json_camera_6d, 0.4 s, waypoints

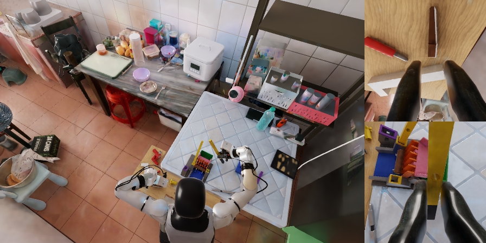R 222 199 1121, -65 21 73, 39 -74 55, 14. L -176 368 1134, -11 56 82, -25 79 -57, 25. Camera 1199, 2 -57 -82
{"right": {"position": [0.222, 0.199, 1.121], "rotation": [-0.653, -0.645, -0.397, 0.389, -0.735, 0.555], "gripper": 0.014}, "left": {"position": [-0.176, 0.368, 1.134], "rotation": [0.963, 0.266, -0.052, -0.248, 0.786, -0.566], "gripper": 0.025}}

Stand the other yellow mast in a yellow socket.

{"right": {"position": [0.208, 0.201, 1.112], "rotation": [-0.364, -0.836, -0.411, 0.438, -0.543, 0.716], "gripper": 0.000}, "left": {"position": [-0.176, 0.368, 1.134], "rotation": [0.963, 0.266, -0.053, -0.248, 0.786, -0.566], "gripper": 0.026}}
